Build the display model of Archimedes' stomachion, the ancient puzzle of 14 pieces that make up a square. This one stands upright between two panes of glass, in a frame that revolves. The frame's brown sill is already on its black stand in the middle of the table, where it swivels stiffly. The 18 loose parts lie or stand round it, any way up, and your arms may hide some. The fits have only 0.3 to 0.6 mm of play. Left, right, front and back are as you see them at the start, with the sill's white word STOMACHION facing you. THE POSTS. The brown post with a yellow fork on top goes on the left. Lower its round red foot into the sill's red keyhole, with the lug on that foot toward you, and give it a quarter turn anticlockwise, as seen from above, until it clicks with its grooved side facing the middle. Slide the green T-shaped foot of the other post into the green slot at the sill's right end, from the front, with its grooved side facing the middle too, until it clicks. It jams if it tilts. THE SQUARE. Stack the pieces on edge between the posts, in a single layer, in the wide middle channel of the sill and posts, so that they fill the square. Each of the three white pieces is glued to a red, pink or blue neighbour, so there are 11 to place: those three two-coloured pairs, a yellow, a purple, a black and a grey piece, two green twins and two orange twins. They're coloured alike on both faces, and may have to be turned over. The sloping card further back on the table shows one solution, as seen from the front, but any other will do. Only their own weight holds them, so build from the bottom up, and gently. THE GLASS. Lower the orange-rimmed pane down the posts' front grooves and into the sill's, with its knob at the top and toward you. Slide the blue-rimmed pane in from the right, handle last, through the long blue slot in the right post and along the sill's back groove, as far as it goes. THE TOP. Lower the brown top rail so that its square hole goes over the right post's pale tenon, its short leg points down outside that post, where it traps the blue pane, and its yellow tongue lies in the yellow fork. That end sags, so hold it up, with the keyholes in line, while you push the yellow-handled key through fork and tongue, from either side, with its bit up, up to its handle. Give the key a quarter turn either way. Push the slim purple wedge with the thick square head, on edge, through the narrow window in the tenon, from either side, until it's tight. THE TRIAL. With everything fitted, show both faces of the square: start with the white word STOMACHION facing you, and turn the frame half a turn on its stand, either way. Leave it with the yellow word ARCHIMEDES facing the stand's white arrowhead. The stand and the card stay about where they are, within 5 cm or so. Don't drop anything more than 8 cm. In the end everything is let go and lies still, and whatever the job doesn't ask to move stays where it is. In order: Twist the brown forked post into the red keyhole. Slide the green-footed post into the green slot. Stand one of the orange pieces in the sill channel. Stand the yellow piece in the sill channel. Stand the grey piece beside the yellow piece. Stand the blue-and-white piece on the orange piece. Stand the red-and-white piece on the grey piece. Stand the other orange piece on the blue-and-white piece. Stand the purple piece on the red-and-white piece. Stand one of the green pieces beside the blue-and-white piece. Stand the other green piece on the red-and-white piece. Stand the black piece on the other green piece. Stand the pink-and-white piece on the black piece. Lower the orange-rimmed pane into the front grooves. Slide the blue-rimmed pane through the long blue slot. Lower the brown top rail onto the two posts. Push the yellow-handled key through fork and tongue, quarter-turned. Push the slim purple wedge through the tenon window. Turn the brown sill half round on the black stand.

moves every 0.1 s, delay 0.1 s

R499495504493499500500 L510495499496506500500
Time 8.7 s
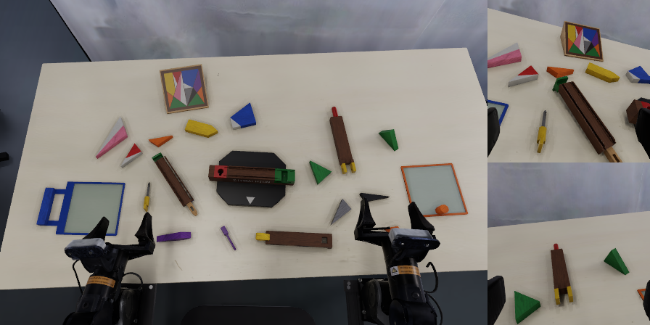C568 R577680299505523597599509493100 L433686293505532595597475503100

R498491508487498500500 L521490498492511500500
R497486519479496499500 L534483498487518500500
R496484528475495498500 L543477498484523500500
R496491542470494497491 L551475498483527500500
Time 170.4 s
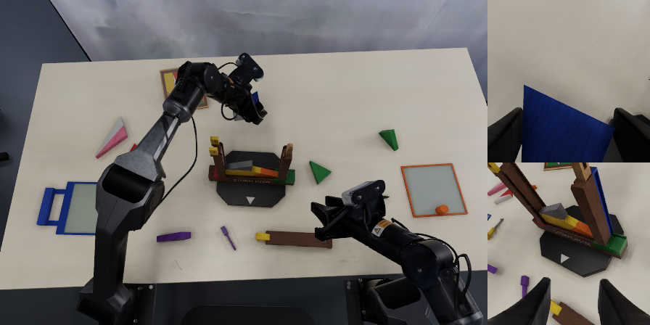C568 R538673297446564555584536542033 L508687363554581523553488416064

L505451433487500487490
L503454430487500487490
L502457429487500486490
R496502504494502506500 L501463427486500486490
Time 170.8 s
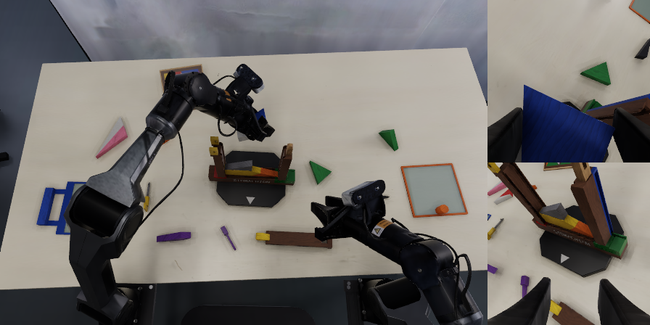C568 R538673297446564555584536542033 L510673342563576513551471419064

R491503507488505511500 L500468425485500485490
R486504514482508518500 L501479423483501485490
R483503520478511523500 L504487421481502484490
R483503527475514527500 L510508432481502484490
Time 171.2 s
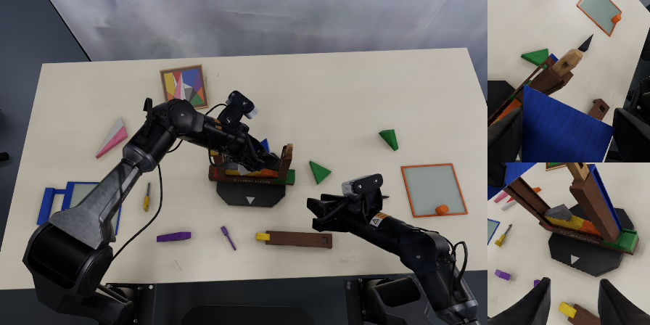C568 R535673299441564550581550532033 L511665318574568501546451426064

R484502532474516530500 L515525443481501485490
R487507531473517529500 L518543466485499489490
R490513529472516529500 L518553484489498492490
R490526514468513524500 L515554495492496496490
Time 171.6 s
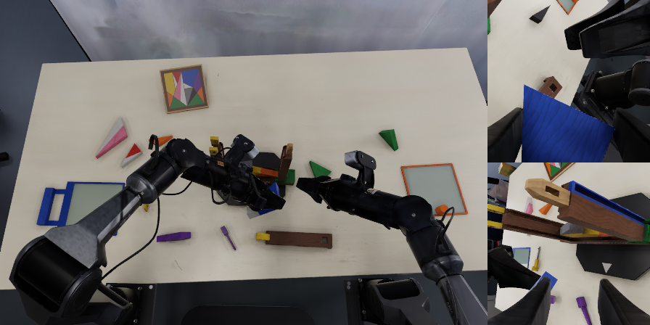C568 R531675309431558544564577499033 L516676300581557486537431438064

R488537501464509520500 L510553498494496498490
R487544482463503513500 L506543498496496500490
R487546469464500509500 L503534498497497500490
R490538466470498506500 L502518500498497499490
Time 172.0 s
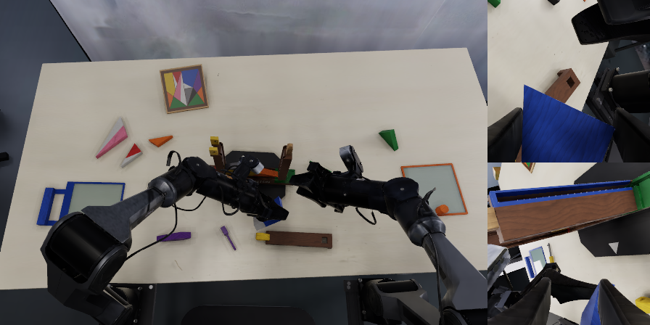C568 R528687310425559528549579463033 L519694298581556486540428444064

R492531468474498504500 L501506501
R494519477483498502500 L501499502
R496511485490498501500 L500497501
R498506490494499501500 L500497501
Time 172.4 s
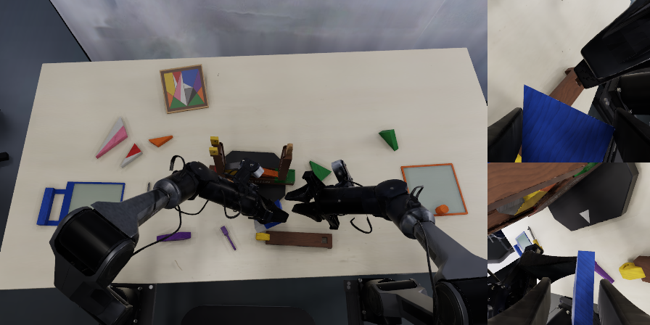C568 R526695303423562514547570446033 L519698298581556486541427445064

R498505492495499501500 L500498501
R498505492496499501500 L500498500
R498505492496499501500
R499504493497499501500
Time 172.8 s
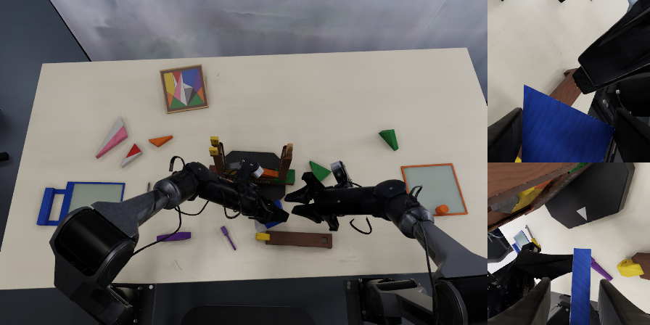C568 R526696302423562513547569445033 L519698298582556487541427446064

R499502496
hold
hold
hold
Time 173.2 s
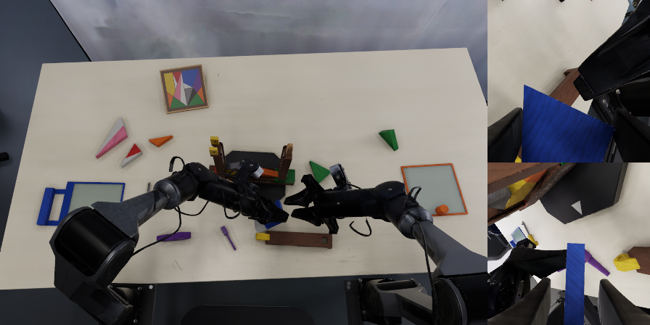C568 R526696301422562511547568444033 L519698298582555487541427446064

R495504501499499501500
R491508502499497501500
R492506503
R492505505
R492504507
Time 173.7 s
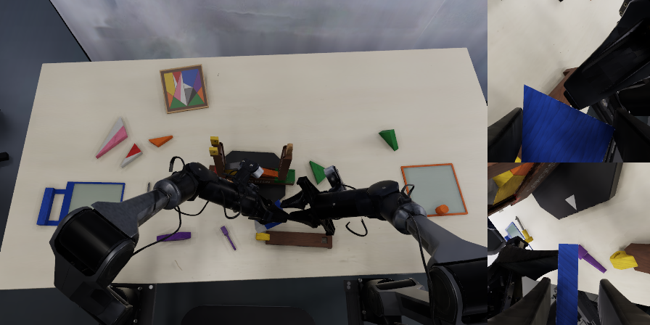C568 R523699300421561506548567443033 L519698298582555486540426446064

R492504508
R494504508502501500500
R494504508
R494504508
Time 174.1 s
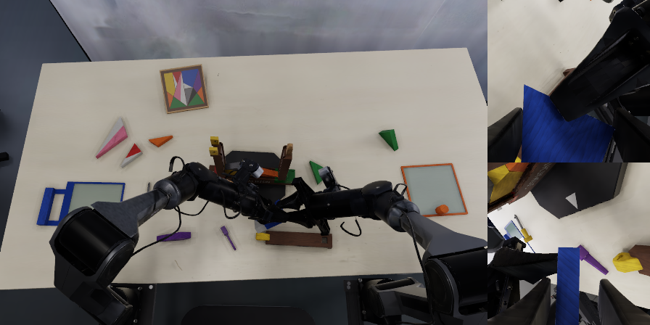C568 R521701300421561505548567443033 L519698298582555486541426446064

R493504508
R494503508
R497501508502502500466
R499500508502502500466
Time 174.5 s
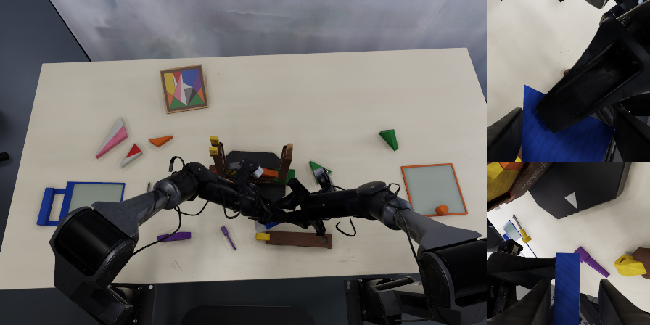C568 R519702300421561505548567443027 L519698298582555486541426446064

R501500507502502499480
R502502505502501498485
R502502505502501498485 L500499502
R502502505502501498485 L500499501
R502502505
R502501505
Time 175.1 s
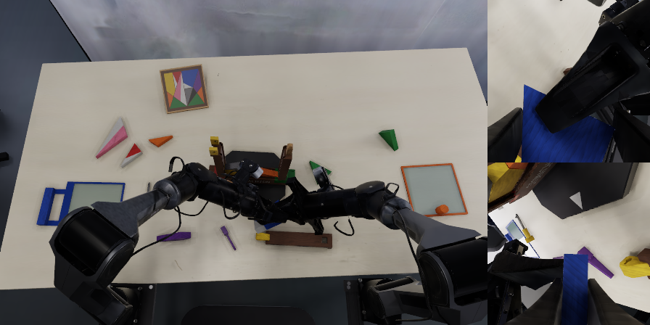C568 R518702300420560505547568444016 L519698298582555486540426446064

R502501504
R502501503
R501501502
R501501502
R501501502
R501501502
R501501502
R501501502
R501500501
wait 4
L501500500500500500524
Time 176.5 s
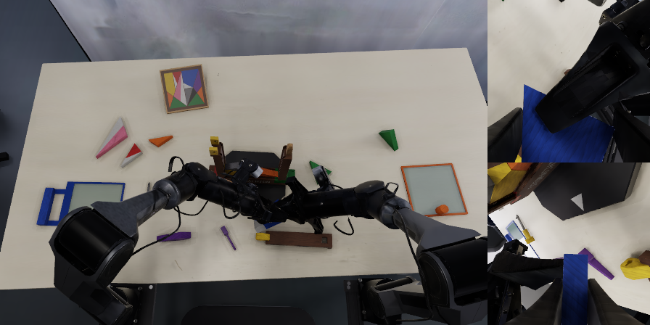C568 R518702301420560506547568444016 L519698298582555487540427445064

L501499500500500500524
L500499500500500500520
R495495495498498504490
R494494493498497505490
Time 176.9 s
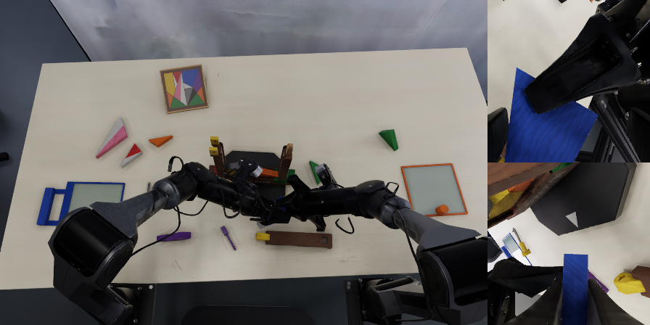C568 R520704303424564510549567444016 L519697298582555487541426447086

R494494493498498504490
R496496495498498503490
R498498497 L492494503
R499499498 L484487505
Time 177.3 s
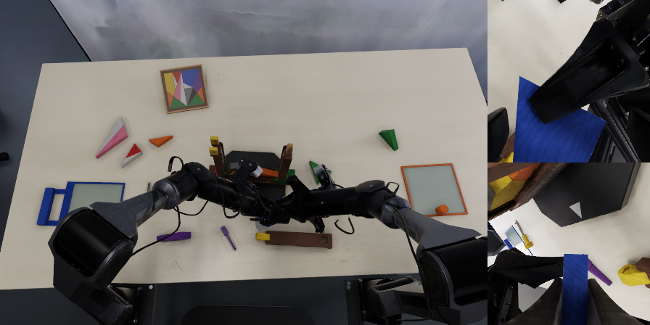C568 R519702302421561507548568445016 L519697298582555487541426446086

L481475504
L481468504
R502503495493505500490 L484476501505503502500
R503505490486508501490 L486487498511506503500
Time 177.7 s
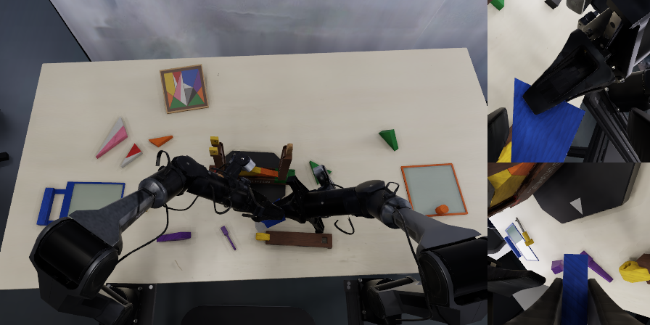C568 R518702301421561506548568444016 L515688299583554487539427444086

R506508484478513501490 L486496497519511504495
R507510479472516501490 L485499497524514504495
R508511475467519501490 L482500499528517505472
R507510474465520501490 L481500500531518506475
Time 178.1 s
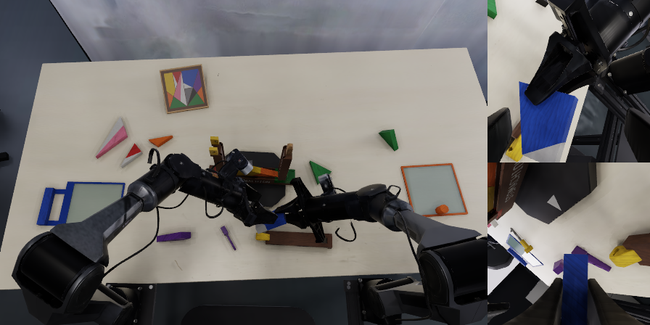C568 R520704297421562504538552424016 L511685297580559487532440427076

R504509478465521500490 L480503503532518506464
R501508482465521500490 L481506505532518506476
R491507496468519499490 L483515506528517507488
R482507506471517499490 L485523506525516507500
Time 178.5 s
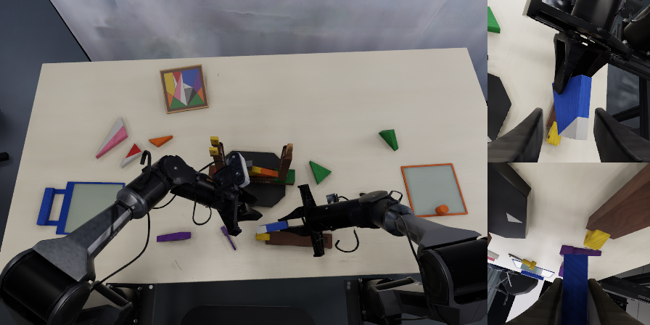C568 R521707292422563499517519403016 L505684296574567491515470406035

R476506514478513499490 L487531505519513507500
R475505519485511499490 L489533504515510507500
R483504514492508499490 L492526503509505505500
R492503508496505499490 L494519503504502504500
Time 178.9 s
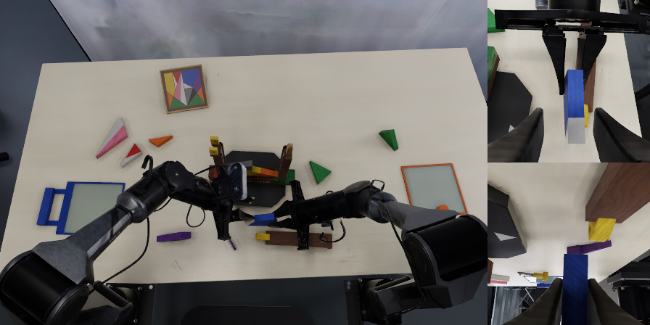C568 R514709295422563493505495400016 L502690297569572494501491400035

R497502503498503500490 L496513503501500503500
R499502502 L497511502
R500501502 L497511502499498503500
R500501502 L497510502499498503500
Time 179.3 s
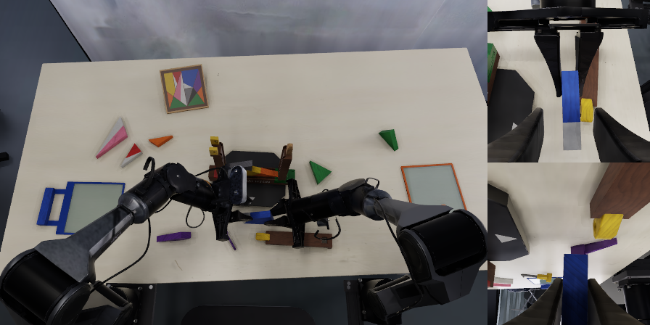C568 R513709296422563493503493400016 L502691297568573495499493400035

L497509502
L497506501
L499503500
hold
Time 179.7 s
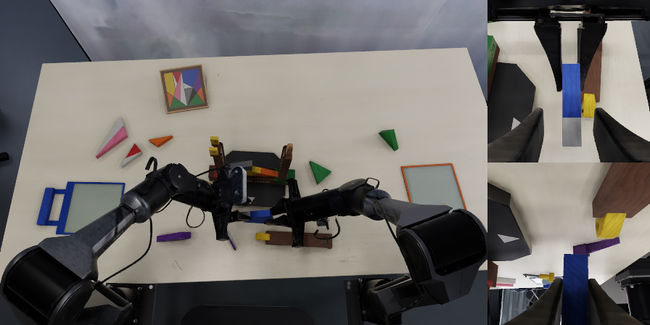C568 R513709296422563494502493400016 L501694298567574495500493400035

hold
hold
L504505500501500499500
L509510499501499498500
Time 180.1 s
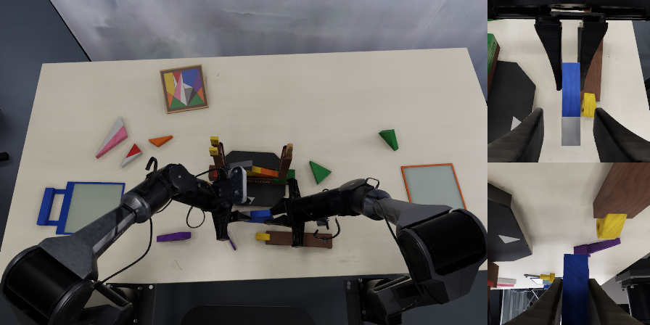C568 R513709297422563494501493400016 L501694297566575495501493400035

L508508499
L509507500
L510506501
L510506499
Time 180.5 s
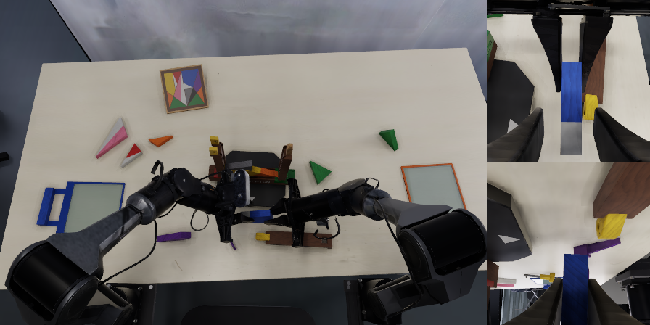C568 R513709297422563494501493400016 L503698297567574496502493400035

L508505499
L508504500
L508504500
L508504500
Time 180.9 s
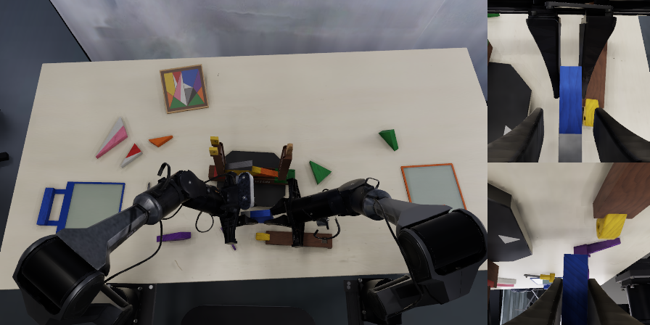C568 R513709297422563494501493400016 L505700297567574496501493400035

L508504500
L506501501500500498465
L504499501500500498465
L503498501500500498480
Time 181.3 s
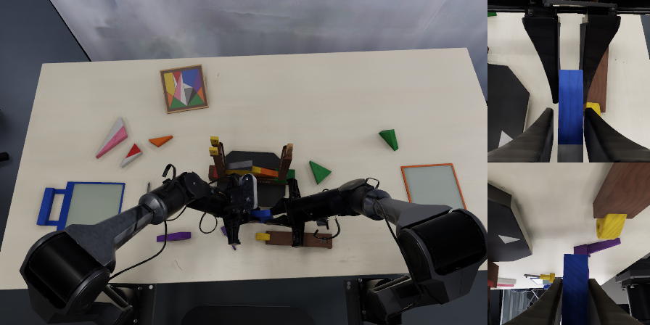C568 R513709297422563495501493400016 L507702297567574496501493400018

L503497501501500499485
L503497501501500499485
L502497501500499499485
L502497501
L502497501
L502498501
L502498501
L502498501
L502498501
L502498501
L501498501
L501498501
L501498501
L501498501
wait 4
R499499500500500500524
R499499500500500500524
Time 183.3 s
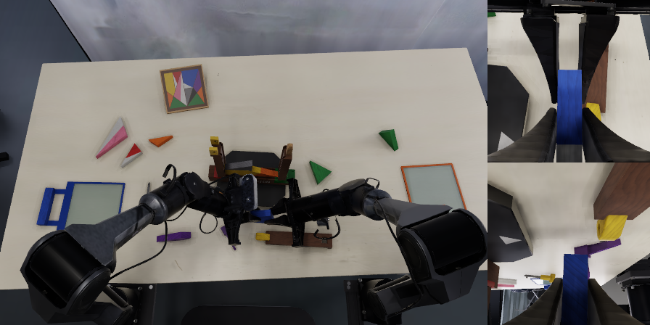C568 R513709297422563495501493400018 L507702297567574496501493400016

R500500500500500500519
L498503498
L497504498
L497504498
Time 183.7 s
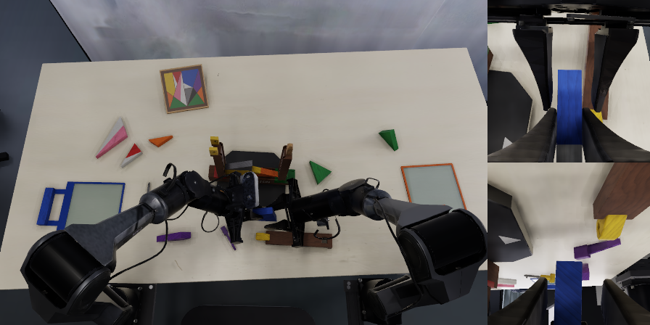C568 R513709297422563495501493400038 L508701297568573497503493400016

L497503498
R507495501 L497503498
R513490501 L497503498
R519484501 L497503498
R523482500502499499500 L498502498
R520482499509494498500 L499501499
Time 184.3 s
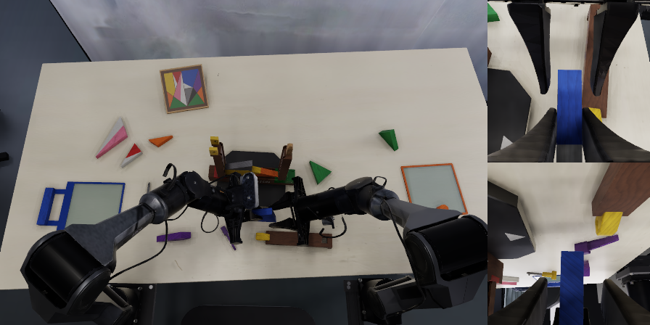C568 R517706297422563495500492400038 L508701297568574496502493400016

R517483498516489496500
R514483498524484494500
R513483498530481493500
R513484500534479492500
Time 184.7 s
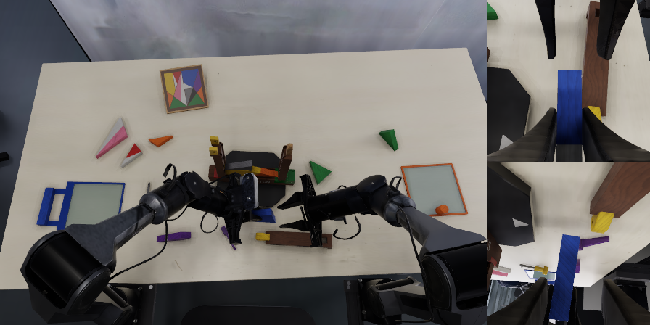C568 R522701296425566496512507401038 L507701297567574496502493400016

R514485502536479491500
R515486503537479489500
R515486503537479488500
R514486503537479488500
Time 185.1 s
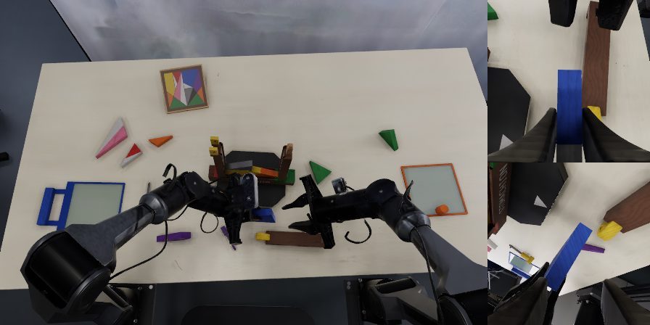C568 R525696295429571504535540415038 L507701297567574496502493400016

R514486503537479487500
R514485504537479487500
R514484505537479486500
R514483505537479485500
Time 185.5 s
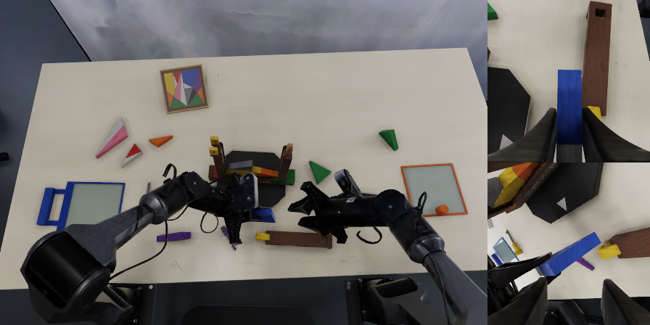C568 R528690295435574515557562446038 L507701297567574496502493400016

R514482506537480485500
R515480507537481485500
R515479507537481484500
R514477506537482483500
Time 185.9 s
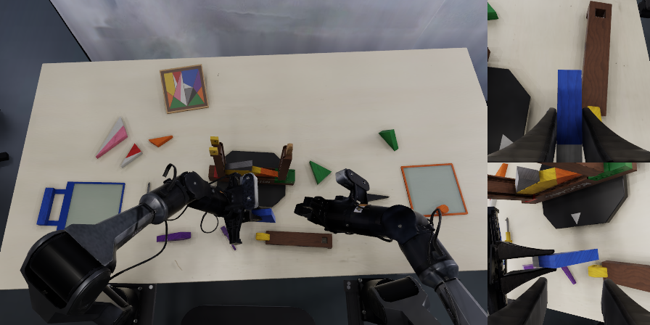C568 R532685295439574529574566486038 L507701297567574496502493400016

R514476506537483483500
R514477506535485484500
R513478506532487485500
R511480506527490488500
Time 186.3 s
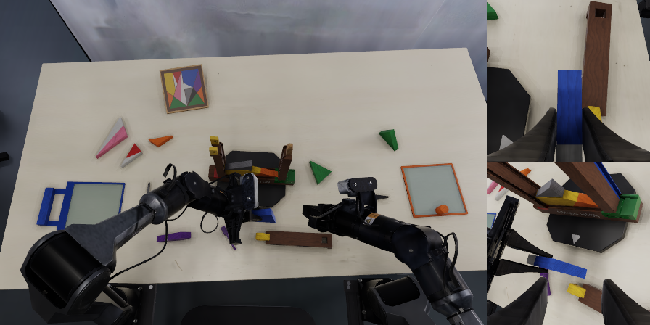C568 R535678295443570543582552523038 L507701297567574496502493400016

R509482505523492489500
R507487505516496493500 L505488504501504501490
R505491506510499496500 L511477508501507502490
R504494506507500498500 L512461517502508506490
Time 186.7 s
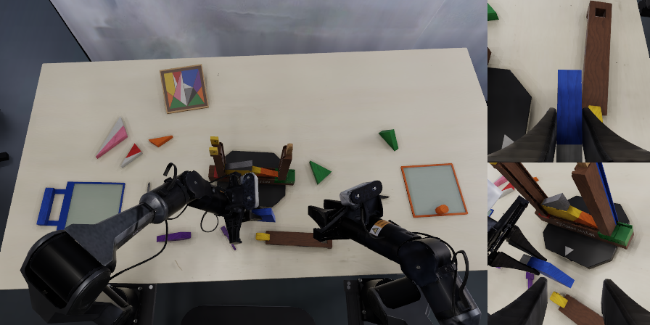C568 R537674295444566551583539540038 L508700298567574496500495400016

R503494506505501499500 L509452523502508511490
R503494506505501499500 L500460537503504516490
R502494505505501499500 L492471549504500518490
R502495505504501499500 L491493554503498514490
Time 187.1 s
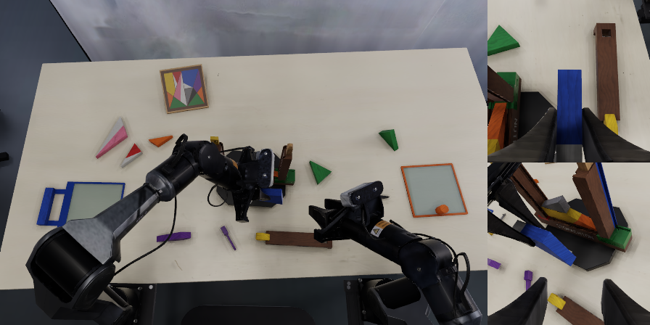C568 R538674296445565552583538541038 L512685307559581495491500400016

R502496503503501500500 L494509553500497508490
R501497502 L498515544499498504490
R500498501 L500513537
L504509523
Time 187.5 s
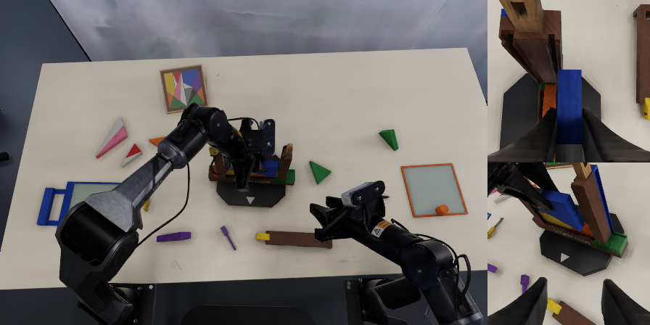C568 R538673296445564555584536542038 L510686323551586497494500400016

L506506511
L505504504
L503502502
L502501501
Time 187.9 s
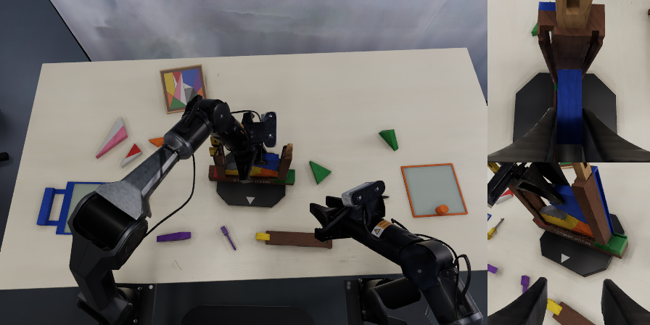C568 R538673296445563555583536542038 L511688327551586497494500400016

L502501501
L502501501
L502501501
hold
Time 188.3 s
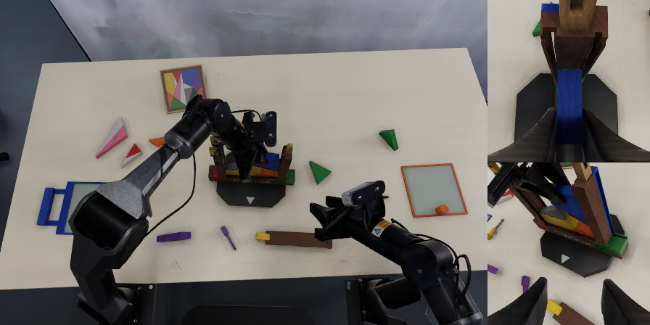C568 R538673296445563555583536542038 L511688328551586497494500400016

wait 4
L501501499
L502502500
L503503499
L505503500
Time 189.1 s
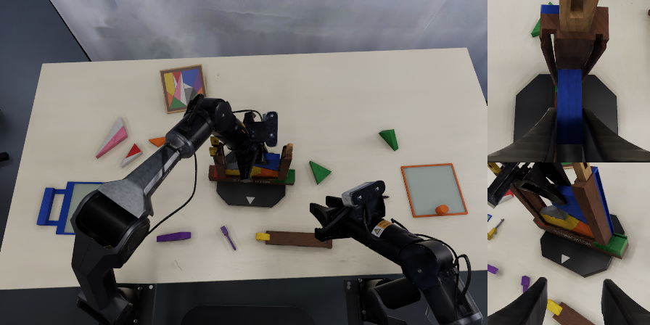C568 R538673296445563555583536542038 L512688328551586497493500400016

L506503500
L506502500
L504501501
L502500501
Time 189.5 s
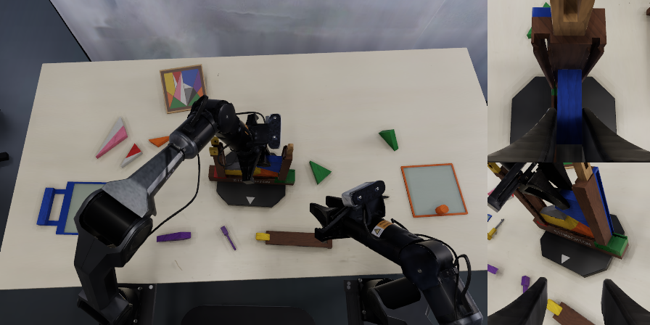C568 R538673296445563555583536542038 L513689327550586495492499400016

L502500501
L502500501
L502500501
L502499501
hold
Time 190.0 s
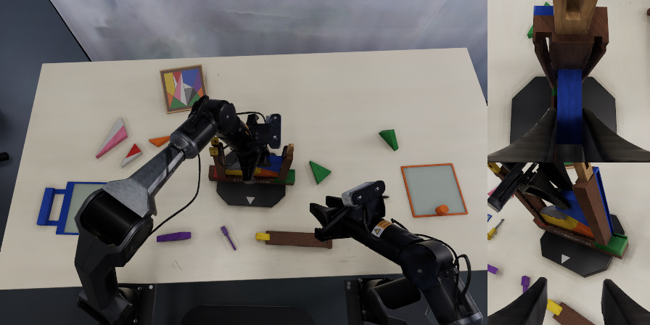C568 R538673296445563555583536542038 L513690327550587496493499400016

hold
hold
L500499501
L498499501
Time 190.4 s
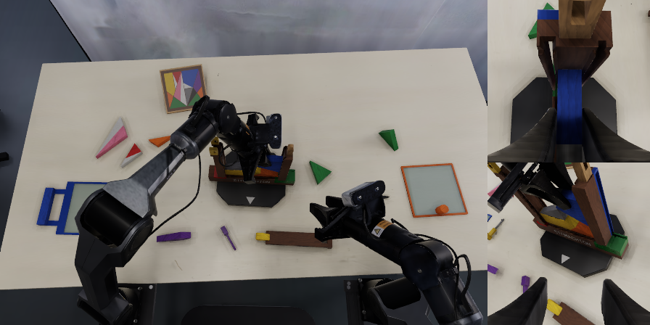C568 R538673296445563555583536542038 L513690327550587496493499400016

L496499501
L496498501501499499490
L496498501
L495498501
L496497500
L496497500
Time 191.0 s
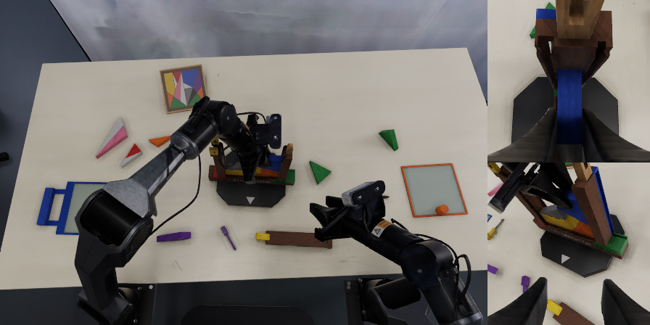C568 R538673296445563555583536542038 L513690327550586497494500400016

L496497500
L496497500
L497497500
L498498501
hold
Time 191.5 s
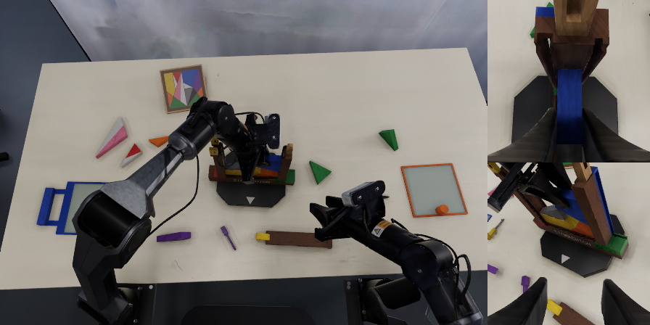C568 R538673296445563555583536542038 L513689327550586497494500400016

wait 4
L501500500
L502501499
L503501499
L504501499
L505501499
L505501499
L504501499
L504501499
L504501499
L503501500
L502501500
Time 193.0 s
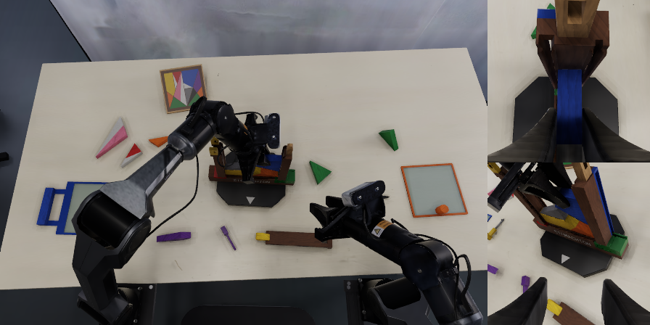C568 R538673296445563555583536542038 L513689327551586497494501400016

hold
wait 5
L500504500
L501509500
L500514500
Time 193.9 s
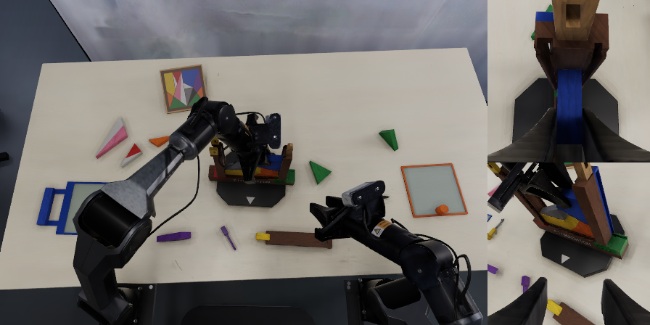C568 R538673296445563555583536542038 L513689327551586498494501400016

L500518500
L500515500
L501514500
L501513500
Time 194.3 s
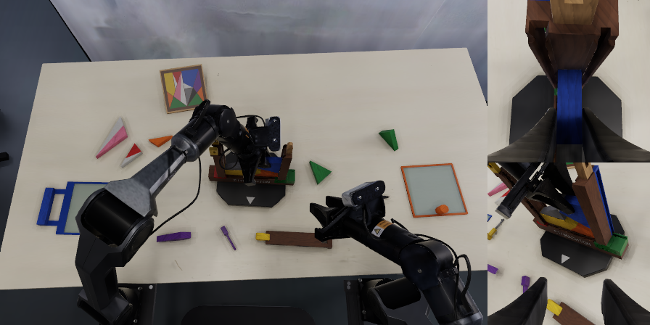C568 R538673296445563555583536542038 L513693328550586498495500400016

L500513500
L500511500
L500510500
L500510500
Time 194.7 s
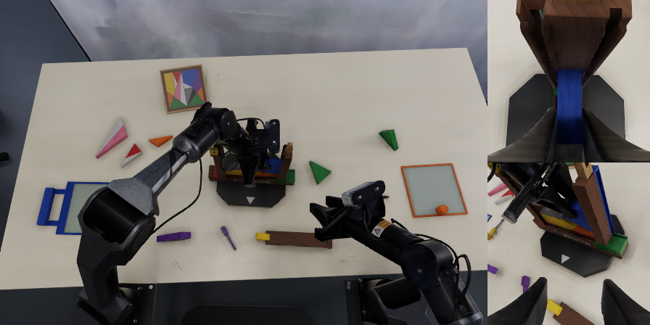C568 R538673296445563555583536542038 L513696328550586497495500400016

L500512500
L500510500
L500507500
L500504500
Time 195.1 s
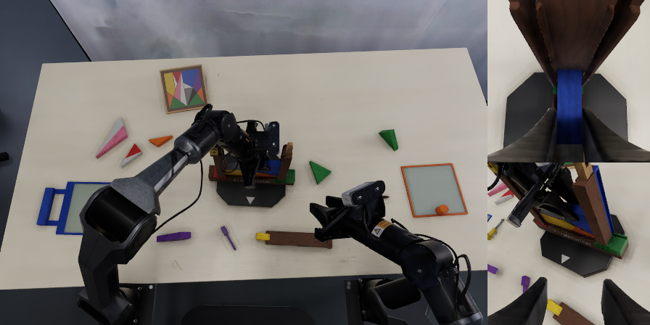C568 R538673296445563555583536542038 L513699328550586497495500400016

L500503500
L500503500
hold
hold
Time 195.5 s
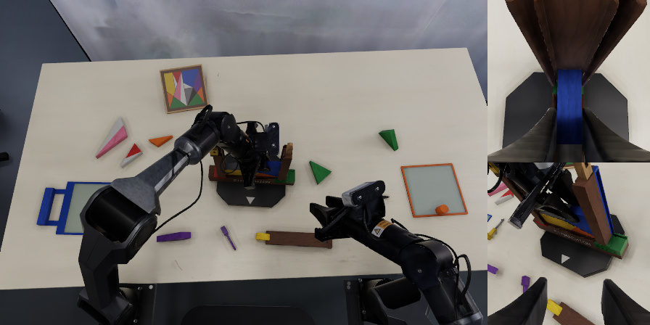C568 R538673296445563555583536542038 L513699327551586497494500400016

hold
hold
L500500500500500500520
L500500500500500500520
L500500500500500500515
